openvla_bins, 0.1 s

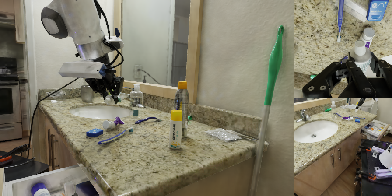R -123 5 671, 18 79 58, -91 -9 41, 33. Camera 235, 3 -99 -15

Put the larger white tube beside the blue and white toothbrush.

136 131 122 128 133 128 1
